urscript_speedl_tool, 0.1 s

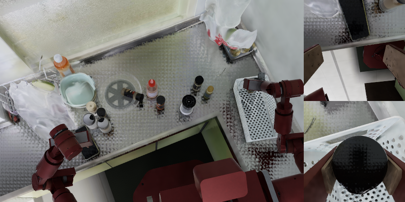R 466 1395 510, 5 90 43, 99 0 -12, 38. L -301 1301 208, -1 100 -1, 98 2 22, 74. Camera 1497, 0 96 29, 100 0 0

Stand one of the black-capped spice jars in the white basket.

speedl(in_tool([0.004, -0.003, 0.024, 0.01, 0.04, 0.00]), a=5) # right
rq_move(255) # right
speedl(in_tool([0.000, 0.000, 0.000, 0.00, 0.00, 0.00]), a=5) # left
rq_move(0) # left
